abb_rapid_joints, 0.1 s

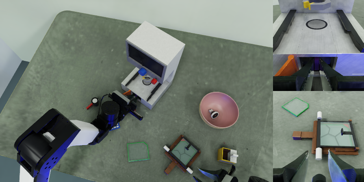R joints -4 65 19 -12 -50 -48, 227 -189 66, 37 73 -58, 87 -49 -7, 28. L joints -24 125 49 56 0 1, 473 90 27, 85 -39 -36, -42 -91 0, 9. Camera 159 7 787, 40 10 -91, 24 -97 -1
T_ROB_R: MoveAbsJ [-4.1,65.4,19.1,-11.9,-49.5,-48.3], vmax, fine, tool0;
T_ROB_R: g_MoveTo 27.6;
T_ROB_L: MoveAbsJ [-24.5,124.7,49.4,56.2,0.3,1.3], vmax, fine, tool0;
T_ROB_L: g_MoveTo 8.6;

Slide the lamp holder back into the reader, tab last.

T_ROB_R: g_MoveTo 26.4;
T_ROB_L: MoveAbsJ [-24.5,124.8,49.4,56.3,0.3,1.3], vmax, fine, tool0;
T_ROB_L: g_MoveTo 17.6;
